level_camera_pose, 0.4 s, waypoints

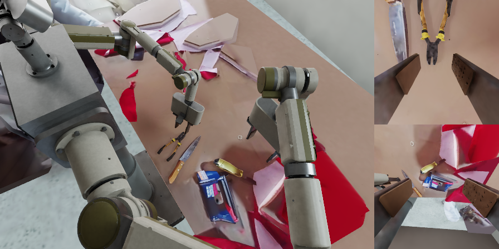R 228 626 285, -1 100 -1, 54 0 -84, 84. L -24 922 517, -18 95 -24, -81 -1 59, 50. Camera 983, 0 86 50, 100 0 0
R557656321499600499554500416084 L494730379482595476419499559050

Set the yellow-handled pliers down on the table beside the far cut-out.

L493731374481595476420499560049
